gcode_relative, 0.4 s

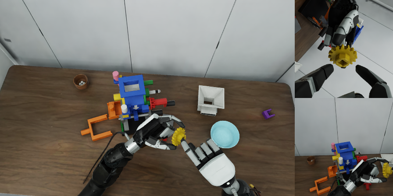R 303 -158 293, 80 52 -29, -6 56 83, 37, tips -6 127 182, -7 183 178, -16 123 108, -30 128 112, -51 130 118. L 332 -130 274, -50 -76 41, 84 -29 46, 58, tips 52 122 170, 48 199 164, 39 129 100, 54 131 101, 76 130 103. Camera 102 -56 1005, 44 4 -90, 8 -100 0

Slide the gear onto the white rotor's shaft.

T1 G91 G1 X9.5 Y5.0 Z-3.1 A0.0 B0.0 C0.0 S44.2
T2 G91 G1 X0.0 Y0.0 Z0.0 A0.0 B0.0 C0.0 S11.7
